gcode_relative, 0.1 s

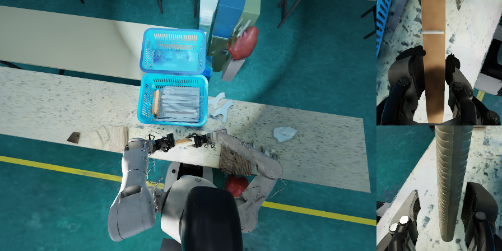R 330 96 160, -31 93 -21, 95 32 0, 54. L 303 189 202, 22 -63 -74, -94 -35 2, 22. Camera 299 81 1013, 17 3 -98, 15 -99 0

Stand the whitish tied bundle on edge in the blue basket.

T1 G91 G1 X3.1 Y-10.7 Z2.7
T2 G91 G1 X2.7 Y3.0 Z8.7 A0.2 B0.1 C1.3 S0.0
